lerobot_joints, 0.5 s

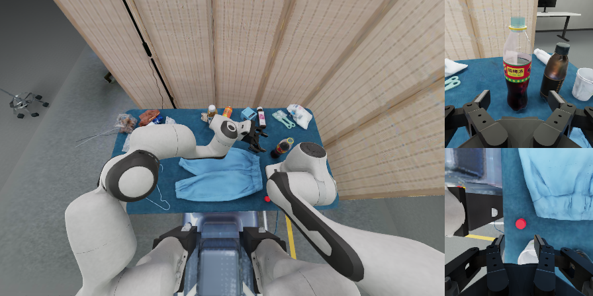R joints 14 -21 -17 -160 -7 124 -133, 301 -258 171, -25 1 -97, 97 3 -25, 45. L joints 13 58 -53 -98 -44 144 75, 553 -245 151, -17 -90 -39, -98 19 0, 85. Camera 231 -3 853, 38 0 -93, 2 -100 1
{"right_j1.pos": 14.4, "right_j2.pos": -21.2, "right_j3.pos": -17.4, "right_j4.pos": -159.6, "right_j5.pos": -6.8, "right_j6.pos": 124.4, "right_j7.pos": -133.1, "right_grip.pos": 52, "left_j1.pos": 12.5, "left_j2.pos": 57.9, "left_j3.pos": -52.6, "left_j4.pos": -97.6, "left_j5.pos": -44.4, "left_j6.pos": 144.4, "left_j7.pos": 74.6, "left_grip.pos": 100}

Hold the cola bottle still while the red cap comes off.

{"right_j1.pos": 14.1, "right_j2.pos": -21.5, "right_j3.pos": -17.1, "right_j4.pos": -159.0, "right_j5.pos": -8.1, "right_j6.pos": 123.0, "right_j7.pos": -131.9, "right_grip.pos": 52, "left_j1.pos": 12.5, "left_j2.pos": 57.9, "left_j3.pos": -52.6, "left_j4.pos": -97.6, "left_j5.pos": -44.4, "left_j6.pos": 144.4, "left_j7.pos": 74.6, "left_grip.pos": 100}
